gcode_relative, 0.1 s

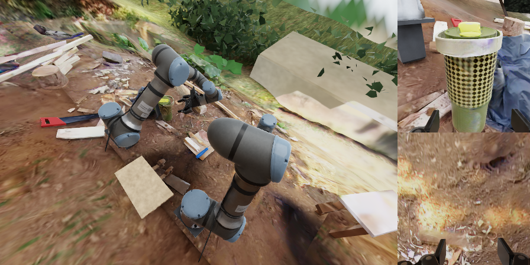R 491 -312 178, -1 0 -100, -100 -9 1, 66. L 406 284 124, -72 61 -34, 64 77 2, 87. Camera -111 -463 1264, 36 37 -86, 72 -70 0

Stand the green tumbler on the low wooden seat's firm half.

T1 G91 G1 X0.0 Y0.0 Z0.0 A0.0 B0.0 C0.0 S66.1
T2 G91 G1 X-2.4 Y1.6 Z-4.3 A0.0 B0.0 C0.0 S87.4
